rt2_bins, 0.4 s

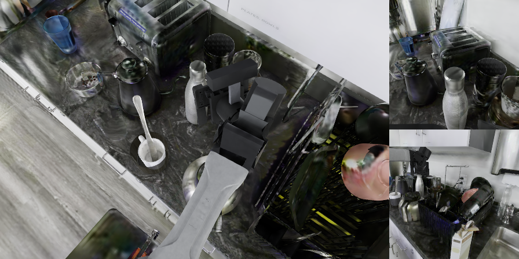R 448 189 240, 42 84 -35, 89 -45 -2, 74. Camera 152 5 782, 34 27 -90, 63 -78 1

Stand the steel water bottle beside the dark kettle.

1 128 128 128 128 128 128 0
